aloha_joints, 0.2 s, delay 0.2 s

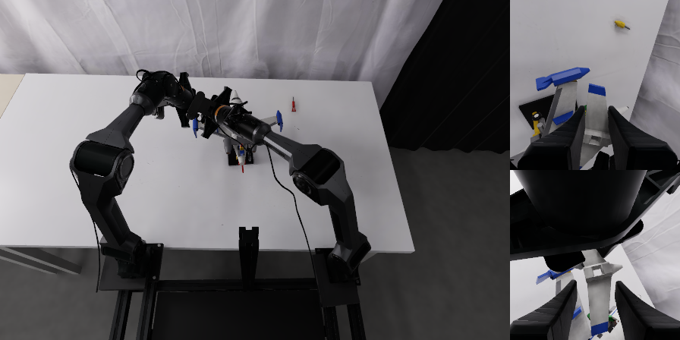R joints 39 119 -98 -23 22 -10, 430 116 206, 66 48 -58, 75 -43 50, 43. L joints -16 104 -87 -8 48 -101, 449 164 200, 46 -20 -86, 89 5 46, 25. Camera -191 -29 918, 49 -1 -87, 2 -100 2
[-0.279, 1.810, -1.526, -0.147, 0.845, -1.756, 0.25, 0.687, 2.085, -1.719, -0.394, 0.381, -0.171, 0.43]

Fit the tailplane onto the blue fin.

[-0.279, 1.810, -1.527, -0.147, 0.845, -1.756, 0.00, 0.683, 2.091, -1.727, -0.403, 0.384, -0.163, 0.43]
